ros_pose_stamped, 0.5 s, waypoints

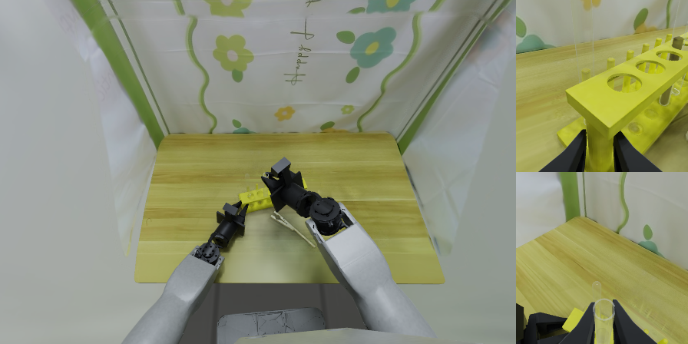R 499 6 240, 73 56 -38, 61 -79 1, 13. L 503 78 50, 82 -53 -20, -54 -84 0, 21. Base. Head -5 60. Camera 163 54 866, 49 -4 -87, -8 -100 0
right_pose: {position: {x: 0.4985, y: 0.0059, z: 0.2403}, orientation: {x: -0.786, y: -0.270, z: -0.527, w: 0.176}}
right_gripper: {position: 0.0135}
left_pose: {position: {x: 0.5031, y: 0.0783, z: 0.0501}, orientation: {x: 0.744, y: -0.218, z: 0.606, w: 0.177}}
left_gripper: {position: 0.0211}
base: {forward: 0.0000, left: 0.0000, turn_left: 0.000}
head: {pan: -0.081, tilt: 1.052}

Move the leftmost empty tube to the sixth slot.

right_pose: {position: {x: 0.4942, y: -0.0475, z: 0.2395}, orientation: {x: -0.789, y: -0.271, z: -0.524, w: 0.173}}
right_gripper: {position: 0.0000}
left_pose: {position: {x: 0.5032, y: 0.0785, z: 0.0502}, orientation: {x: 0.744, y: -0.217, z: 0.606, w: 0.177}}
left_gripper: {position: 0.0133}
base: {forward: 0.0000, left: -0.0001, turn_left: 0.000}
